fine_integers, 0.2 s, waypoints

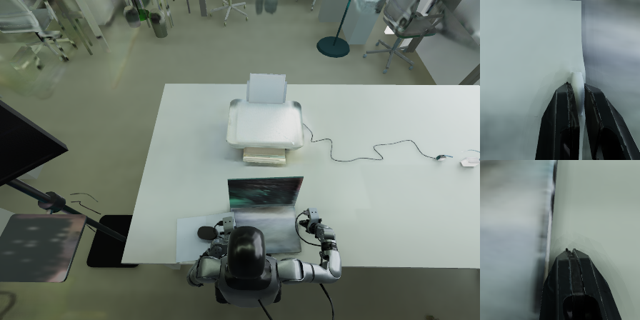R 258 -271 12, 48 35 -80, 15 -93 -32, 0. L 216 69 34, 63 -7 -77, 14 -97 20, 9. Camera -92 21 1204, 51 2 -86, 3 -100 -1
25849,-27128,1216,-26815,-868,-7372,0,21577,6930,3368,28149,2941,9870,871

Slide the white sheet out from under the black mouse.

25091,-26703,713,-27028,-801,-7266,0,21585,6950,3366,28159,2946,9875,0
